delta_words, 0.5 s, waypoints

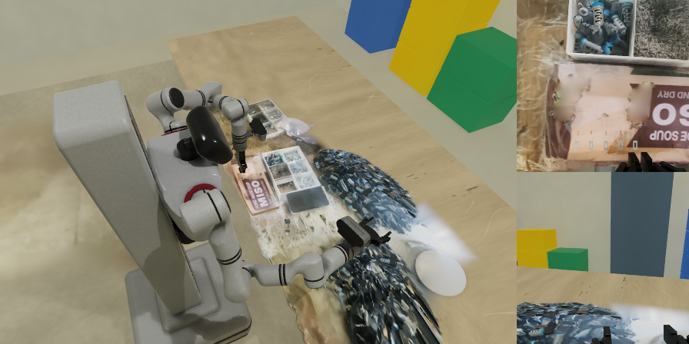R 399 929 552, 77 25 59, 61 -1 -79, 63. L -74 1031 896, 0 100 0, 36 0 -93, 7. Camera 1105, 0 76 65, 100 0 0

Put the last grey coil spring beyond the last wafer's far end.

L left 8 up 16 away 2 tipaway 0 close 1
